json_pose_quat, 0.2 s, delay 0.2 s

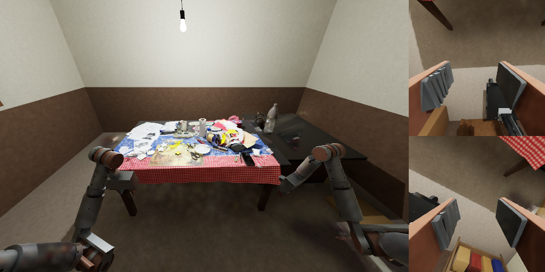R 600 -407 213, 18 11 -98, 51 -86 0, 45. L 600 371 212, 22 0 -98, -1 -100 0, 53. Base. Head 0 30. Camera 143 -4 799, 86 -1 -50, 0 -100 1
{"right": {"position": [0.600, -0.407, 0.213], "rotation": [0.028, -0.959, -0.263, -0.103], "gripper": 0.045}, "left": {"position": [0.600, 0.371, 0.212], "rotation": [0.001, 0.994, -0.004, 0.108], "gripper": 0.053}, "base": [0.000, 0.000, 0.000], "head": [0.000, 0.524]}

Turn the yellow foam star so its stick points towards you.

{"right": {"gripper": 0.044}, "left": {"gripper": 0.051}, "base": [0.019, 0.005, 0.000]}
